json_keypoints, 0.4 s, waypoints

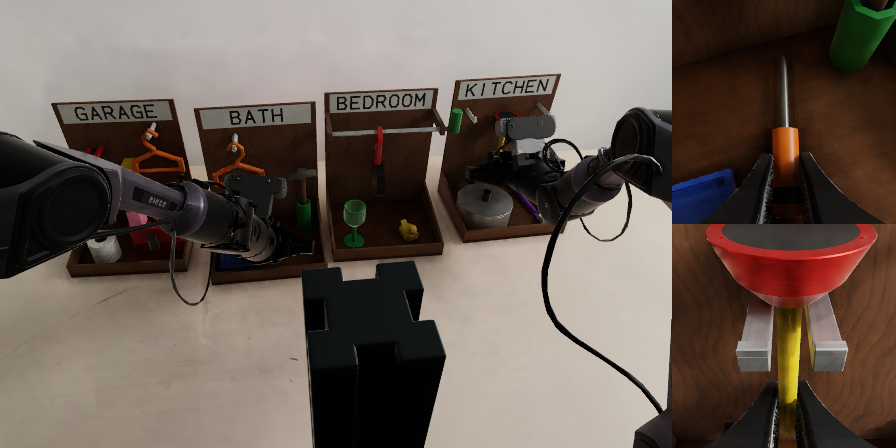R 596 -347 86, 94 7 -33, 7 -100 0, 8. L 463 58 21, 63 -13 -77, -20 -98 1, 13. Camera -132 -8 579, 76 -5 -65, -7 -100 0
{"right": {"points": [482.8, -354.5, 125.6, 594.8, -332.8, 85.9, 596.7, -360.3, 86.0]}, "left": {"points": [387.0, 74.2, 113.1, 459.2, 42.0, 21.3, 465.9, 74.5, 21.2]}}

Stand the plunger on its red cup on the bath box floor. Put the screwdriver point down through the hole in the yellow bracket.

{"right": {"points": [482.2, -354.6, 131.9, 594.1, -336.7, 91.2, 595.5, -356.6, 91.2]}, "left": {"points": [386.7, 75.6, 141.3, 461.4, 50.0, 50.4, 465.4, 69.6, 50.3]}}
